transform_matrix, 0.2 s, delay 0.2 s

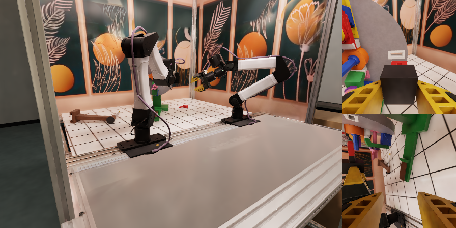R 203 -139 197, 60 64 -48, -16 -49 -86, 45. L 281 -24 248, 81 -59 0, -59 -81 0, 38. Camera -667 608 328, 80 -54 -26, -55 -83 0
right matrix: 0.785 -0.157 0.600 0.203 -0.589 -0.491 0.642 -0.139 0.193 -0.857 -0.478 0.197; gripper: 0.045
left matrix: -0.001 -0.587 0.810 0.281 -0.003 -0.810 -0.587 -0.024 1.000 -0.003 -0.001 0.248; gripper: 0.038

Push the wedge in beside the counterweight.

right matrix: 0.718 -0.069 0.692 0.214 -0.628 -0.493 0.602 -0.143 0.300 -0.867 -0.397 0.205; gripper: 0.046
left matrix: 0.019 -0.572 0.820 0.299 0.003 -0.820 -0.572 -0.032 1.000 0.013 -0.014 0.245; gripper: 0.027
